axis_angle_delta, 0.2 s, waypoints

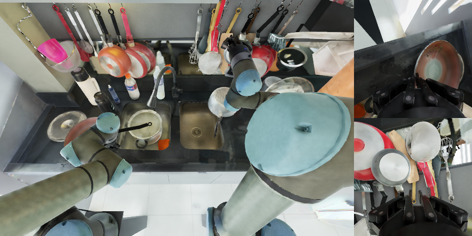R 728 -267 428, 100 -6 -1, 6 98 19, 22. L 370 354 54, 11 40 -91, 39 82 41, 4. Camera 79 0 758, 55 -2 -83, -1 -100 2

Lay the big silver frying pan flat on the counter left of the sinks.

right position: 0.0 0.0 0.0; rotation: 0.08 -0.11 -0.99 0.1; gripper: 2.3
left position: 0.0 0.2 -0.3; rotation: 0.86 -0.46 0.21 0.3; gripper: 0.0
